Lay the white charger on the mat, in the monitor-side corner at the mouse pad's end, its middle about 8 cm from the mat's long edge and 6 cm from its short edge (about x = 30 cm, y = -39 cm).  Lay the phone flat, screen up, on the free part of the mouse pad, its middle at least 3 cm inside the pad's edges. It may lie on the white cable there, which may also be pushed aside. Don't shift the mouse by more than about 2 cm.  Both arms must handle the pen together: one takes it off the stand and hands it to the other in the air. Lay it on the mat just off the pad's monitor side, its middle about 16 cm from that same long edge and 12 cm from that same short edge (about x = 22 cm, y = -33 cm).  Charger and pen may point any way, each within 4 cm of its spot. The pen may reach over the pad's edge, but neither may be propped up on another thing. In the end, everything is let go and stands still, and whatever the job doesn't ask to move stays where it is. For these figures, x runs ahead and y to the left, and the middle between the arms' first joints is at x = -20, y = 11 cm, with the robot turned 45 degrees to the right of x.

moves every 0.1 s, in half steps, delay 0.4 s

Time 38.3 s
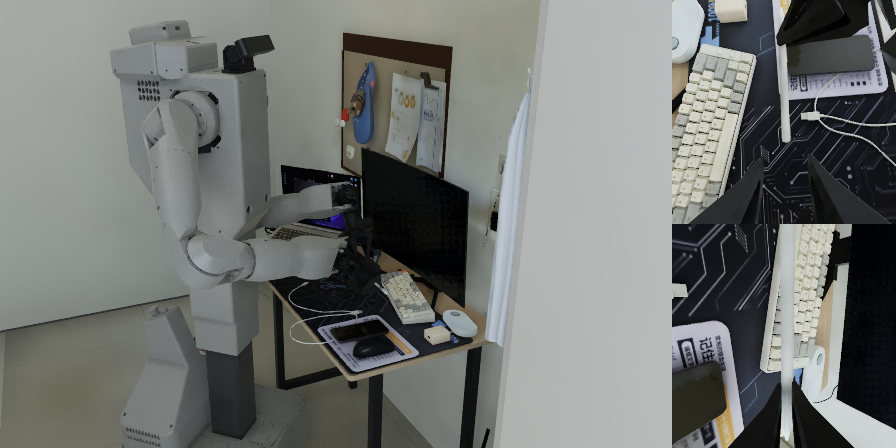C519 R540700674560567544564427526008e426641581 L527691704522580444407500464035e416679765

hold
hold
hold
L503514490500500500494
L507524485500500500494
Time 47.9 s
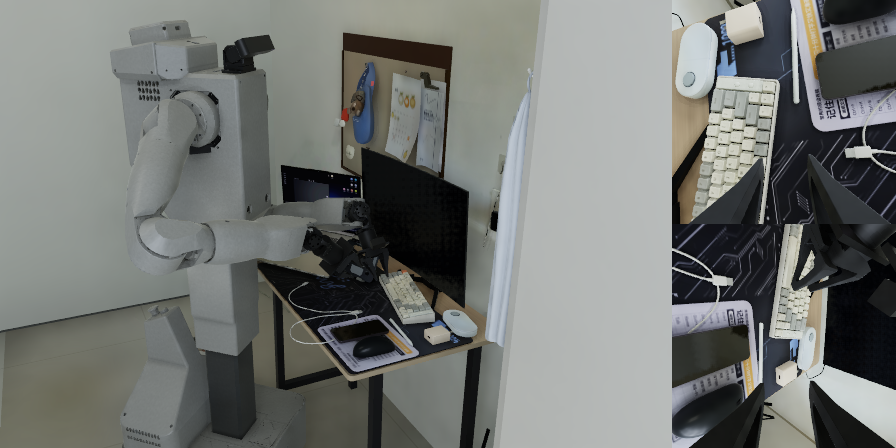C519 R520680661560567543563427526035e406625566 L541700691532581450406519471034e431681768

hold
hold
hold
hold
hold
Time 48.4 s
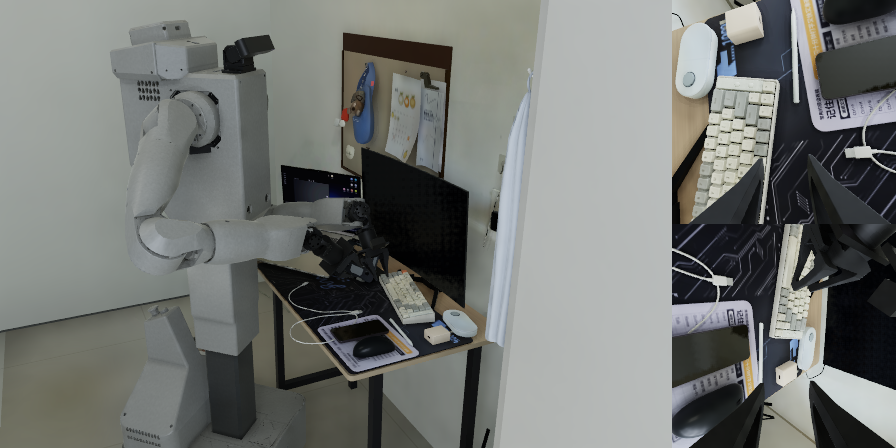C519 R520680661560567543563427526035e406625566 L541700691532581450406519471034e431681768

done
